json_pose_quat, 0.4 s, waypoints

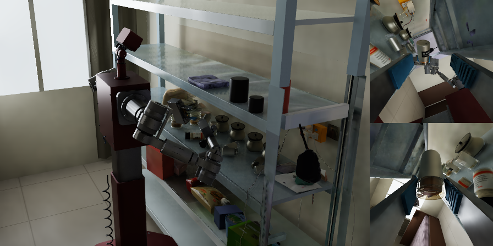R 412 38 135, 24 97 10, 45 -3 -89, 39. L 408 161 159, 24 -96 15, -38 5 93, 61. Base. Camera -500 -1714 863, 39 85 -34, 91 -42 0
{"right": {"position": [0.412, 0.038, 0.135], "rotation": [0.694, -0.668, -0.072, -0.257], "gripper": 0.039}, "left": {"position": [0.408, 0.161, 0.159], "rotation": [0.723, 0.651, -0.036, 0.228], "gripper": 0.061}, "base": [0.000, 0.000, 0.000]}

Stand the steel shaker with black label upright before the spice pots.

{"right": {"position": [0.402, 0.038, 0.157], "rotation": [0.734, -0.662, -0.036, -0.145], "gripper": 0.028}, "left": {"position": [0.410, 0.149, 0.161], "rotation": [0.719, 0.663, -0.032, 0.206]}}
